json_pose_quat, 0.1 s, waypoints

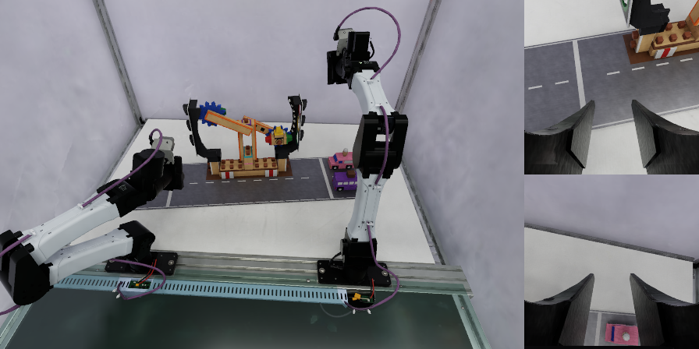R 545 -267 339, 93 17 -33, 20 -98 5, 41. L 230 239 151, 94 -6 -34, -7 -100 0, 43. Camera -459 -83 819, 72 5 -69, 6 -100 -1
{"right": {"position": [0.545, -0.267, 0.339], "rotation": [0.036, -0.810, -0.097, -0.578], "gripper": 0.041}, "left": {"position": [0.230, 0.239, 0.151], "rotation": [0.018, 0.819, -0.028, 0.573], "gripper": 0.043}}

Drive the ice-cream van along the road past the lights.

{"right": {"position": [0.536, -0.295, 0.340], "rotation": [0.042, -0.780, -0.112, -0.614], "gripper": 0.042}, "left": {"position": [0.230, 0.238, 0.151], "rotation": [0.022, 0.821, -0.027, 0.570], "gripper": 0.042}}
